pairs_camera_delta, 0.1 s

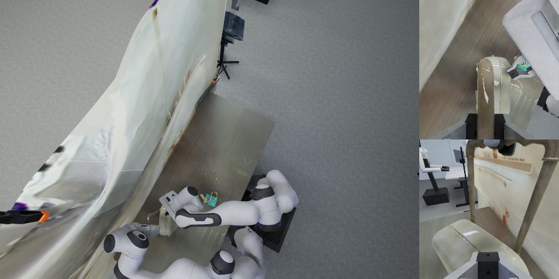R -270 471 1083, -62 65 44, -65 -74 17, 0. L -353 497 981, 23 22 95, 97 -5 -23, 14. Camera 1485, 0 -23 -97

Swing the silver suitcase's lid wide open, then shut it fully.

R: rotation rx=+0.0 ry=+0.1 rz=+0.0 | L: position x=-13 y=-2 z=+8 rotation rx=-0.2 ry=+0.3 rz=+0.0 grip=-14
